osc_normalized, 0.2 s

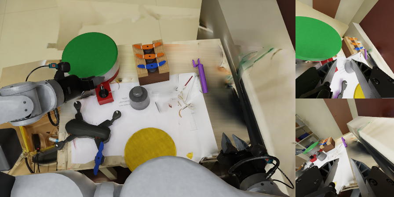R 210 -387 110, 90 12 -43, -10 -89 -45, 31. L 424 -21 132, 54 -60 -59, -33 -80 51, 40. Camera -19 -193 876, 44 3 -90, -8 -99 -7

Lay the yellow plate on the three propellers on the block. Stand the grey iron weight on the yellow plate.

[-0.267, 0.040, -0.059, 0.178, -0.059, -0.071, 0.23, -0.055, -0.210, -0.034, 0.347, -0.037, -0.222, -0.14]
